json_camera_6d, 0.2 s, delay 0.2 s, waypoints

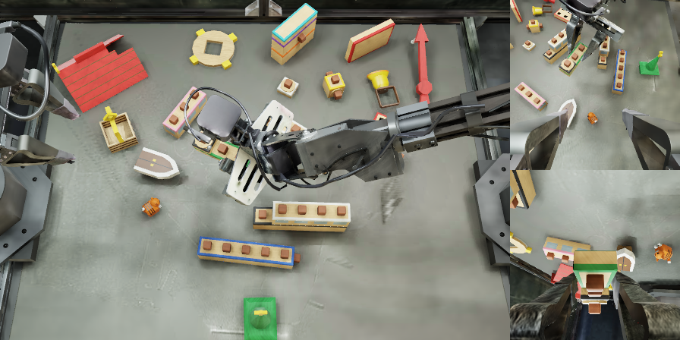R -40 -27 789, -51 -7 85, -44 88 -19, 31. L -236 -45 625, 71 28 65, 6 89 -45, 54. Camera 839, 0 -38 -92
{"right": {"position": [-0.040, -0.027, 0.789], "rotation": [0.737, 0.475, 0.481, -0.439, 0.877, -0.194], "gripper": 0.031}, "left": {"position": [-0.236, -0.045, 0.625], "rotation": [0.701, -0.357, -0.618, 0.059, 0.892, -0.448], "gripper": 0.054}}

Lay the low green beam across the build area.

{"right": {"position": [-0.010, -0.054, 0.778], "rotation": [0.823, 0.358, 0.440, -0.333, 0.933, -0.137], "gripper": 0.000}, "left": {"position": [-0.237, -0.044, 0.626], "rotation": [0.703, -0.355, -0.616, 0.058, 0.893, -0.447], "gripper": 0.054}}
